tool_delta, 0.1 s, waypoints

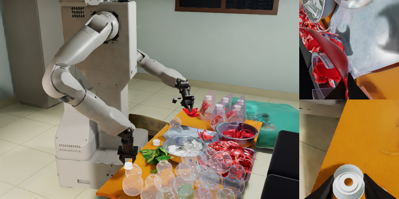R -111 893 1465, 0 98 20, 100 1 -5, 40. L 271 796 1962, 19 66 -73, -23 75 62, 3. Base. Camera 935, 0 34 94, 100 0 0

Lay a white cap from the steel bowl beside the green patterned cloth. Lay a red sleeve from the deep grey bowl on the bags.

R498500510500499500490 L516542529501502500497 B500500500
